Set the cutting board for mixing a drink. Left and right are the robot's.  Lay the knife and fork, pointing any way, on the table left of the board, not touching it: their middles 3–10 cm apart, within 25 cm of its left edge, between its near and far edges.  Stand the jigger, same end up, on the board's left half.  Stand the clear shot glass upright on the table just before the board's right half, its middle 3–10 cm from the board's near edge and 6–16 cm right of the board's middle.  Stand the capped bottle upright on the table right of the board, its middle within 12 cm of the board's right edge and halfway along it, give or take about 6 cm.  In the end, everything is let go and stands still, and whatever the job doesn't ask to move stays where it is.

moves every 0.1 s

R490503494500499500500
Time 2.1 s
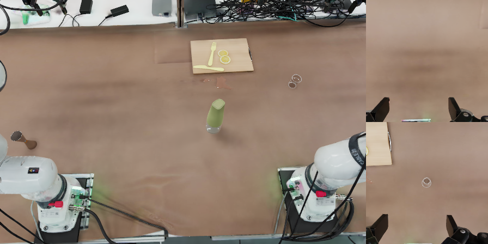C564 R644653432497600492600503500085e636593319 L381651430505598483600496505085e373599326

R479506489500497500500
R458512477501494500500
R441516467502491500500
R428519457503489499500
R424520449504487499500
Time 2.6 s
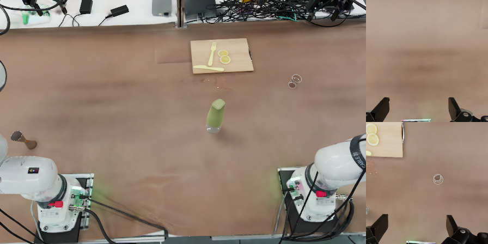C564 R626659425497599490599504510085e634592313 L381651430505598483600496505085e373599326

R424521446504486499500
R427523446505485499500
R428524448505484499500
R428525449505484499500
R428525450504483500500
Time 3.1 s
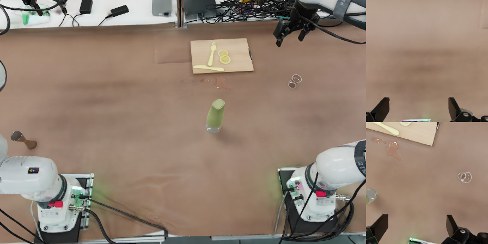C564 R597667406501600493595501532085e633591298 L381651430505598483600496505085e373599326

R427524451504483501500
R427524452504483502500
R426524453504484502500
R427524454504484502500
R427524454503484502500
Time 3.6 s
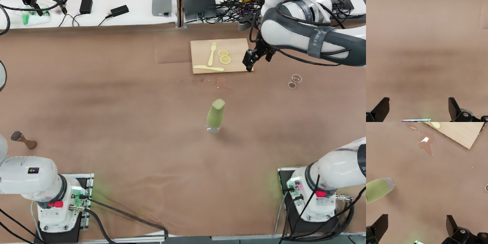C564 R572676390502600496585500552085e633591292 L381651430505598483600496505085e373599326

R427525455503485503500
R427526456503486503500
R429528459502488502500
R432530462501490502500
R445529472500493502500
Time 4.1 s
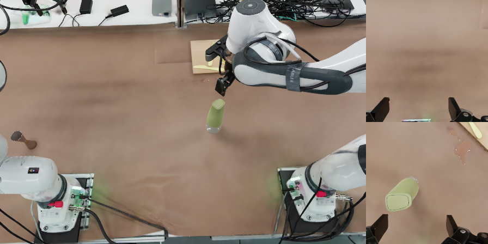C564 R543687371502600501572498569085e629591293 L381651430505598483600496505085e373599326

R458527480499495502500
R475518491499497502500
R487509498
R493502500
R495498500
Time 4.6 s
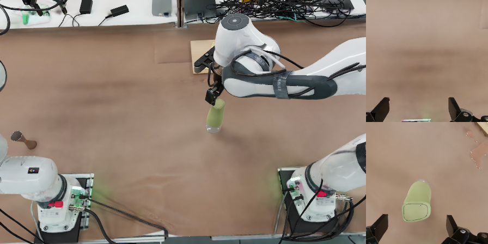C564 R536693367501600499570500572085e626591297 L381651430505598483600496505085e373599326

R495497500
R495497500
R495497500
R495498500
R496498499
R498499499
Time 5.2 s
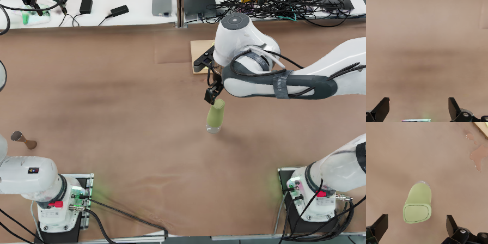C564 R536692367500600500570500572085e626591297 L381651430505598483600496505085e373599326

R498500499
R499500498
R499500498
R499500498
R499500498
R499500498
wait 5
R500512498
R501523496500499500500
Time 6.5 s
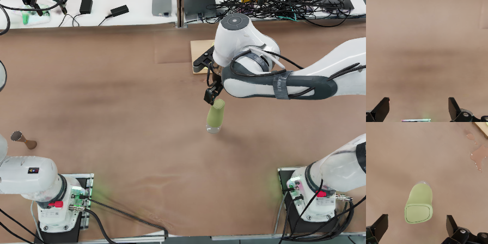C564 R535693367500600500570500572085e626591297 L381651430505598483600496505085e373599326

R502534495
R502540495
R502538497
R502532499
R502521501
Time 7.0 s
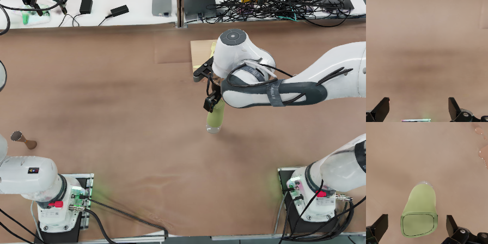C564 R535704365499600499570501572085e624591299 L381651430505598483600496505085e373599326

R502512502
R502506502
R502503502
R502503502
R503503502
R503503503
R503503503
R503502503
R503502503
R503502503
R503502503
R503502503
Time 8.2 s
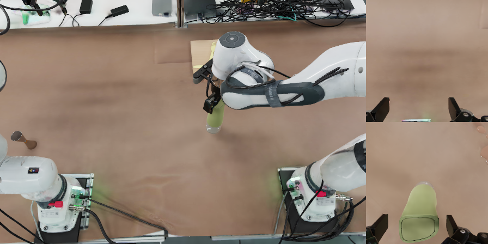C564 R535706365499600499570501572085e624591301 L381651430505598483600496505085e373599326

R502502502
R501502502
hold
hold
hold
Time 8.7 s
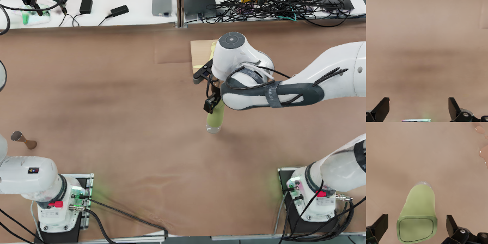C564 R535707365500600500569500572085e623591301 L381651430505598483600496505085e373599326

R500500500500500500460
R500500500500500500460
R500500500500500500460
R500500500500500500460
R500500500500500500460
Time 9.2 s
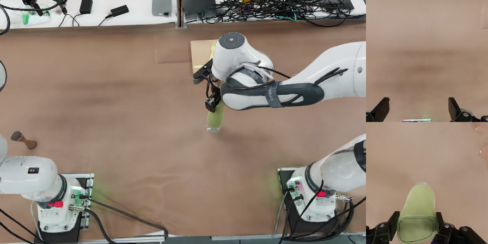C564 R535707366500600500569500572056e623591301 L381651430505598483600496505085e373599326

R500500500500500500460
R500500500500500500460
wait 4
R504490505
R507479510
R522471530500502500490
R536463549
R550461566500503500490
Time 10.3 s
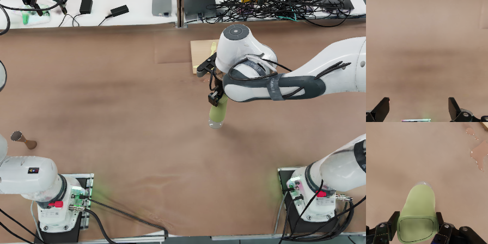C564 R540704374500600500571500570056e624591302 L381651430505598483600496505085e373599326

R557463573500503500490
R559468574500503500490
R557473572500502499490
R553478572499502499490
R550482573498503500490
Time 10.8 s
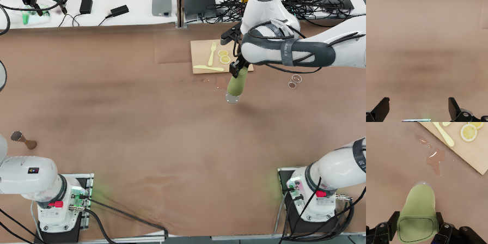C564 R560697400500600502576499565056e626591306 L381651430505598483600496505085e373599326

R549486575498503500490
R550487577498503500490
R551488578498503500490
R551488578498503500490
R552488578498502500490
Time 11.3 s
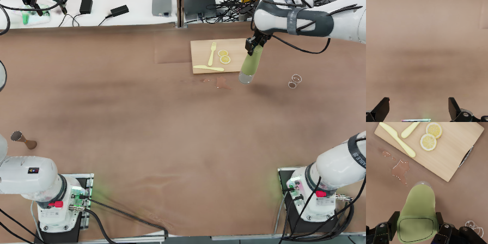C564 R580696428500600502581499559056e625594321 L381651430505598483600496505085e373599326

R552489578498502500490
R552490578498502500490
R552491579498502500490
R550494578498501500490
R549495576498501500490
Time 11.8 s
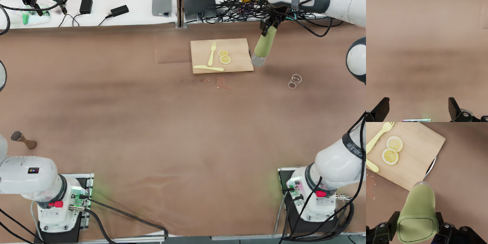C564 R601697459501600501585499553056e626605343 L381651430505598483600496505085e373599326

R542498568
R536499559498500501490
R526500546
R519501536499498502490
R511501523499497502490
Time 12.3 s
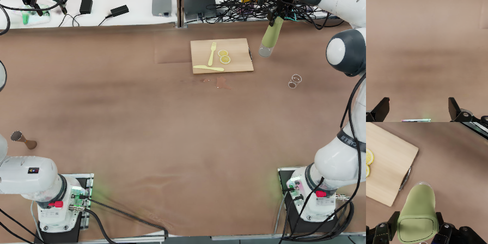C564 R613703478502600501587498550056e627619359 L381651430505598483600496505085e373599326

R505501513499496502490
R501499505499496502490
R500498502499497502490
R500495501499497502490
R500495501500497502490
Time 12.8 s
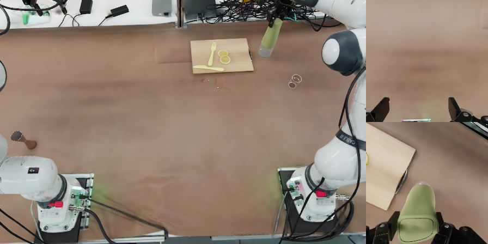C564 R614707481502600500587498550056e627623362 L381651430505598483600496505085e373599326

R500495501500497502490
R500495501500497502490
R500495501500497502490
R500495501500497502490
R500495501500498502490
R500495501
R499495501
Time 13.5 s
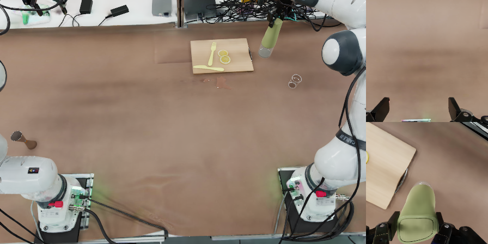C564 R615707481502600500585498552056e627623362 L381651430505598483600496505085e373599326

R499495501
R499495501
R499495501
R499496501
R499497500
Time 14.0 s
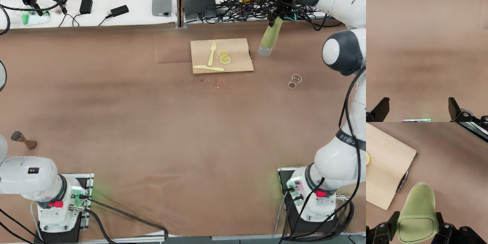C564 R614706481500600501585499552056e627623362 L381651430505598483600496505085e373599326

R499499499
R499500498
R499500498
R500500498
R500499498
R500499498
R500499498
R500499498
R500499498
R500500498
hold
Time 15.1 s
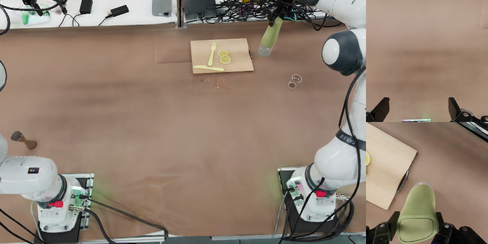C564 R614706481500600500585500552056e627623362 L381651430505598483600496505085e373599326

hold
hold
hold
R500500499500500500523
R500499500500500500523
R500499500500500500523
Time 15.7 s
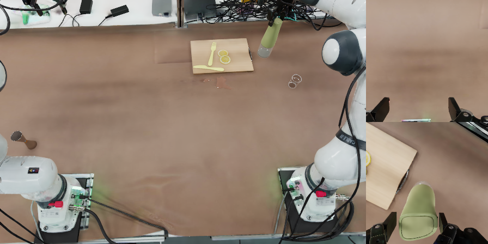C564 R614705481500600501585500552071e627623362 L381651430505598483600496505085e373599326

R500500499499500500514
R500494497
R500487496
R503475490
R507465483
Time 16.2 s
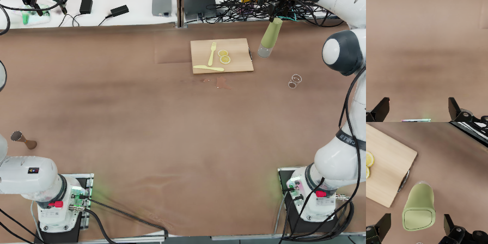C564 R615698481500600500585500552079e628621361 L381651430505598483600496505085e373599326

R516483464
R524504447
R531531429
R535548419
R535557412
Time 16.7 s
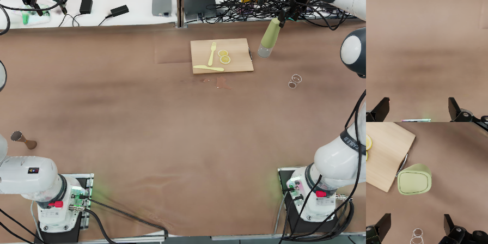C564 R625700467500600499585500552079e631610350 L381651430505598483600496505085e373599326

R533559409
R531560409
R529559411
R527558417
R524557423
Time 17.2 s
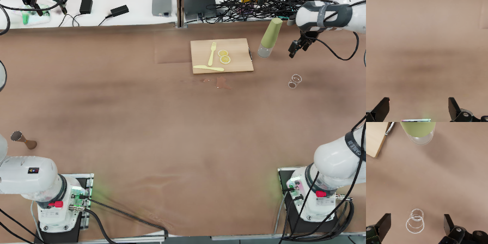C564 R640721441500600498586501552079e635600337 L381651430505598483600496505085e373599326

R517549439
R510542453
R503526470
R499513481
R497505488
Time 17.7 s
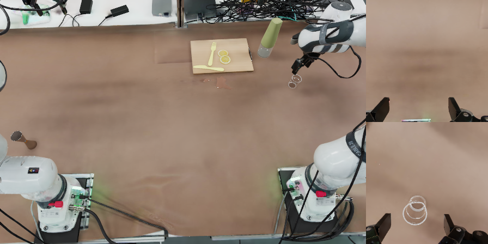C564 R645733430500600498586501551079e636599334 L381651430505598483600496505085e373599326

R497502490
R497502490
R497503490
R497503490
R497503490
R497503490
R497503490
R497502490
R497501491
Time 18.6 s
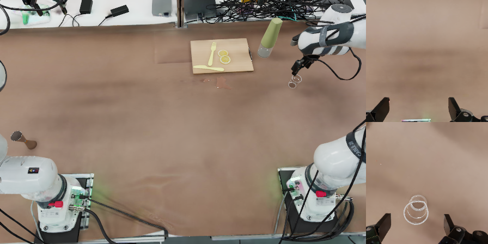C564 R644734429500600499585500552079e636599333 L381651430505598483600496505085e373599326

R498500494
R498499497
R498500499
hold
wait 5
R498511499
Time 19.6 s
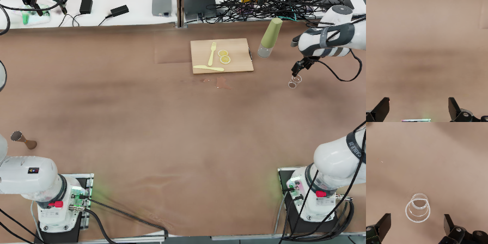C564 R644734427500600500585500552079e636598332 L381651430505598483600496505085e373599326

R497522499
R497531499
R497538501
R498537503
R499534504
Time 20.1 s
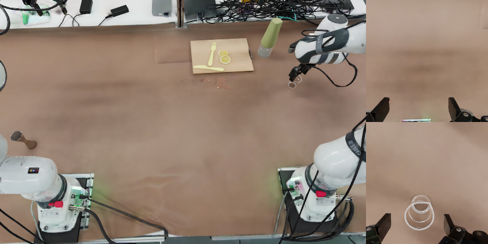C564 R644743426500600500585500552079e636600336 L381651430505598483600496505085e373599326

R499524505
R499515505
R499508506
R499504506
R499503506
R500504506
R500504506
R500504506
R500504506
R500504506
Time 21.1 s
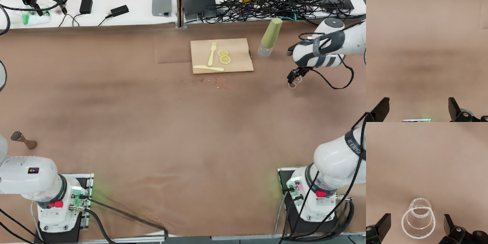C564 R644747426500600500585500552079e636602339 L381651430505598483600496505085e373599326

R499504505
R499504503
R499502501
hold
hold
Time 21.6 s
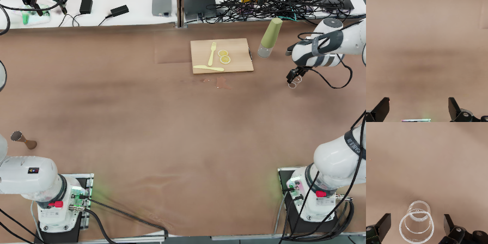C564 R643748427500600500585500552079e636602340 L381651430505598483600496505085e373599326

hold
hold
R500500499500500500460
R500500499500500500460
R500500499500500500460
R500500499500500500460
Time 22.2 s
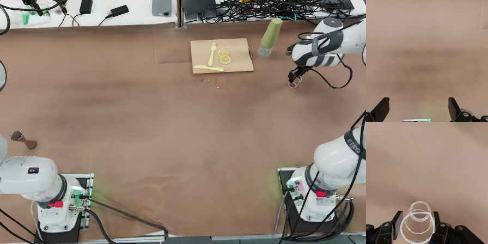C564 R643748427500600500585500552048e636602340 L381651430505598483600496505085e373599326

R500497498500500500460
R500497498500500500460
R500497498500500500460
R500497498
R500497498
R500497498
R500497498
R497486498500499500490
R494475498
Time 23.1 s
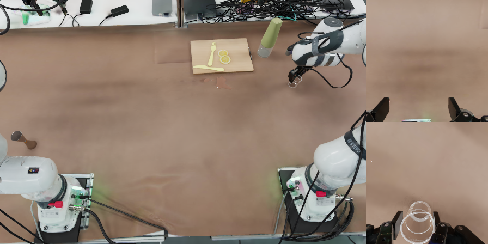C564 R643747427500600500585500552048e636602339 L381651430505598483600496505085e373599326

R472465501499495500490
R452459503499493500490
R431464506499490500490
R421472507500490499490
R418484508500490499490
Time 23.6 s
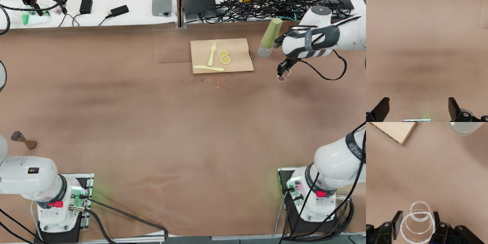C564 R625735429498600501579501561048e632599333 L381651430505598483600496505085e373599326

R419493509499490498490
R426501511499491497490
R431508514499492497490
R444516515499494497490
R455522515499496496490
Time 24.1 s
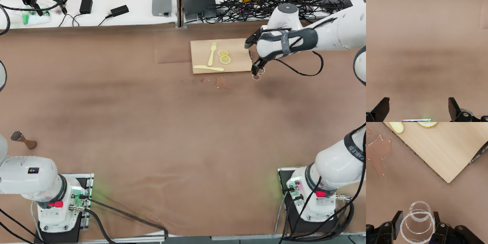C564 R590733429497600501569502572048e625600336 L381651430505598483600496505085e373599326

R471526514499498496490
R482528513499500496490
R493527512500501496490
R499525511501502497490
R502521510501502497490
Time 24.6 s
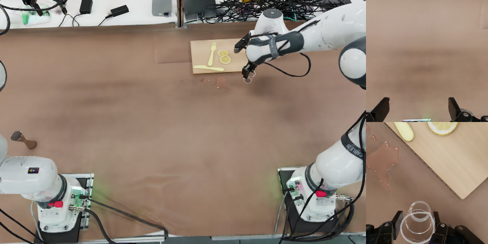C564 R583741430498600498568503573048e621605342 L381651430505598483600496505085e373599326

R503519509502501497490
R504516509502501497490
R504514509502501497490
R504511509502502497490
R504509509502502497490
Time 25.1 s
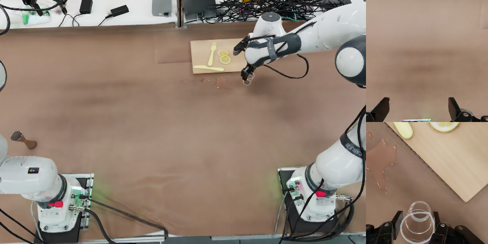C564 R583744430498600498568503573048e621606344 L381651430505598483600496505085e373599326

R504507510502501497490
R504507509503501497490
R504506509502501497490
R504507508502501497490
R504507508502501497490
R504507508502501497490
R504507508502501497490
R504507508502501497490
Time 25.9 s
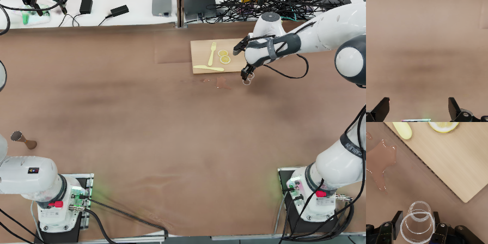C564 R582744431498600498568503573048e621607345 L381651430505598483600496505085e373599326

R504507508502501497490
R504506507502501498490
R503505505
R502502503
R502500502
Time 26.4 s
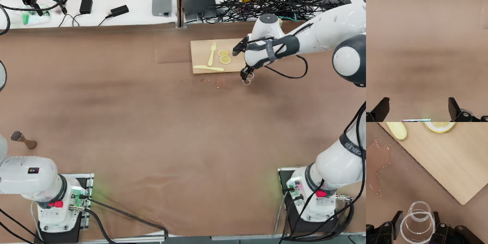C564 R583746432499600500568501573048e620608346 L381651430505598483600496505085e373599326

R502499502
R502499501
R503499501
R503499501
R503499501
R503499501
R502499501
R502499500
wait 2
